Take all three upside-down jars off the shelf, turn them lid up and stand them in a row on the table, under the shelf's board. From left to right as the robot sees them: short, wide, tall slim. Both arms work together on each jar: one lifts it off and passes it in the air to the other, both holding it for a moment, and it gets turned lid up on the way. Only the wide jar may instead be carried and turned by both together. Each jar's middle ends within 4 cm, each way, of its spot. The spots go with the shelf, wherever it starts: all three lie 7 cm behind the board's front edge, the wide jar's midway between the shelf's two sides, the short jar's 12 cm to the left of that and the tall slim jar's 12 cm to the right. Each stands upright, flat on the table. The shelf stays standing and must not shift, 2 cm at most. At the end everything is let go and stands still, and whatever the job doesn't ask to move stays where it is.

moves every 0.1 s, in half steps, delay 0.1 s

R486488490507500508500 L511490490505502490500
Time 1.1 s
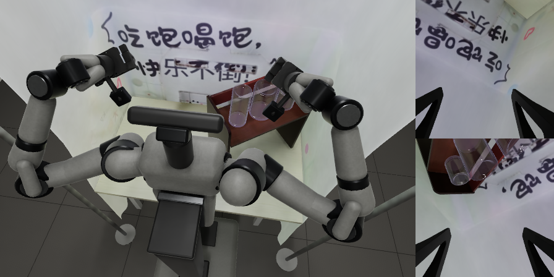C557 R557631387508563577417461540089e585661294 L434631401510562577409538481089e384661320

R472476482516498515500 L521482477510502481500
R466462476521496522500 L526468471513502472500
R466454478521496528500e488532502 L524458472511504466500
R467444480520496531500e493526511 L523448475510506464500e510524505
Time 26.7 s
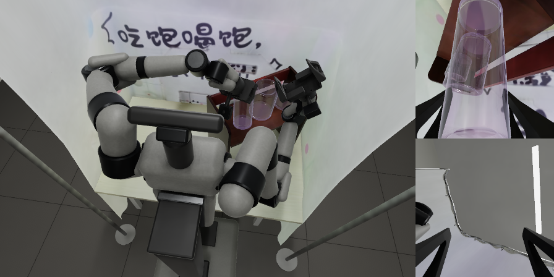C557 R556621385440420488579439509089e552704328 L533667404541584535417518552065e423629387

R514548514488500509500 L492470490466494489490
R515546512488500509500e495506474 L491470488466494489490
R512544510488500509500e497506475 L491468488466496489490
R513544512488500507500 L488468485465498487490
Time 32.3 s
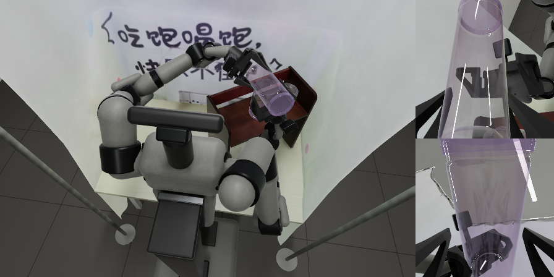C557 R544638385456410505585460535089e551707306 L545642394573521435449580469065e433656390

R498492501
R501496502
R501496504499500498462
R501498504499500498462
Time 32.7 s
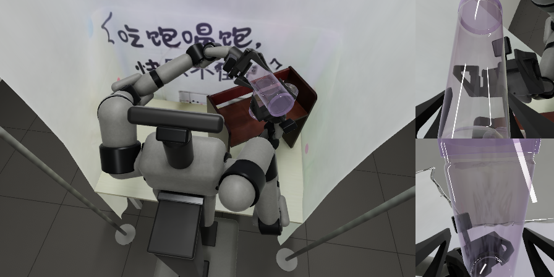C557 R544637385456410505585460535082e551707306 L545642393573521435449580469065e433656390

R499498504499500498477
R497500503499500498489
R497500503499500498489
R497500503499500498489
hold
R496500501
R496500501
R496500501
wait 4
L500500500500498500526
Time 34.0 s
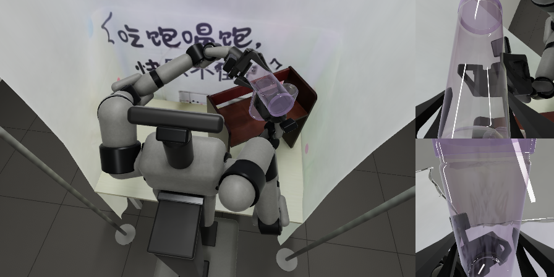C557 R544637385457410505585461535064e551707306 L545642393573521435449580469065e433656390

L500500500500498500526
R500500500 L492500507500498500518
L482500515501498497500
R504502501 L464496530502496495500
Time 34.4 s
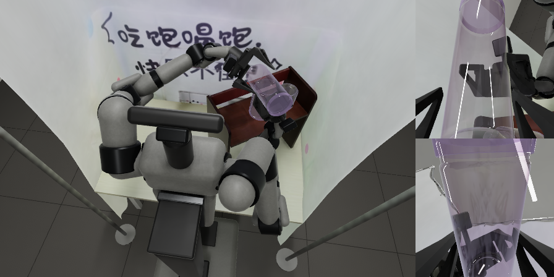C557 R543637386456411506585460535064e551707306 L545642394574521436450581469089e432656389

R504502499e515494499 L451492541504496494500
R506504500e518492496 L447492547502496493500
R508506499 L447496547500496494500
R520518497493500509490 L460512536
